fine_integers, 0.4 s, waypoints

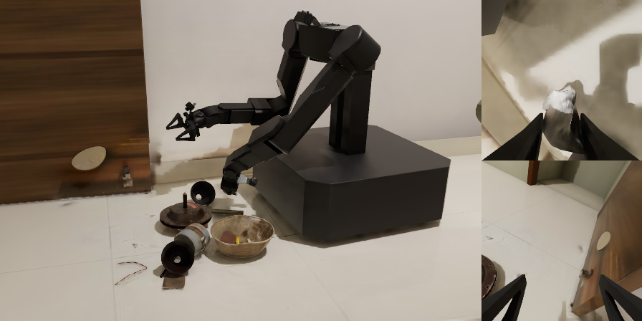R 516 -275 294, 95 15 -28, 24 -91 33, 79. L 312 -179 59, -15 -56 -82, 49 68 -55, 39. Camera 960 1679 902, -33 -88 -34, -94 35 0
51599,-27497,29449,23502,6088,18134,7940,31168,-17940,5859,8243,28671,-9433,3894

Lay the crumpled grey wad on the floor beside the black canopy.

51596,-27496,29443,23499,6097,18129,7979,31552,-17552,3278,8097,28834,-8922,1838
